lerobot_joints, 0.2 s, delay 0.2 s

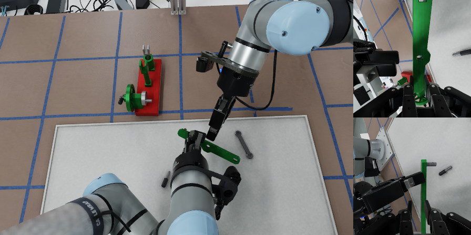R joints 97 -74 92 -70 -65 -62, 388 -76 214, -61 35 -71, 61 -35 -71, 25. L joints -137 -102 -131 3 122 76, 385 -23 183, 75 -4 -67, -61 35 -71, 20. Camera 176 -4 792, 41 2 -91, -2 -100 -4
{"right_j1.pos": 97.0, "right_j2.pos": -74.1, "right_j3.pos": 92.3, "right_j4.pos": -70.5, "right_j5.pos": -64.9, "right_j6.pos": -61.8, "right_grip.pos": 29, "left_j1.pos": -136.9, "left_j2.pos": -102.1, "left_j3.pos": -130.5, "left_j4.pos": 3.0, "left_j5.pos": 122.2, "left_j6.pos": 76.4, "left_grip.pos": 23}

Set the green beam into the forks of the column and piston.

{"right_j1.pos": 96.7, "right_j2.pos": -74.2, "right_j3.pos": 90.9, "right_j4.pos": -68.9, "right_j5.pos": -65.1, "right_j6.pos": -62.0, "right_grip.pos": 29, "left_j1.pos": -136.9, "left_j2.pos": -102.1, "left_j3.pos": -130.5, "left_j4.pos": 3.0, "left_j5.pos": 122.2, "left_j6.pos": 76.4, "left_grip.pos": 1}
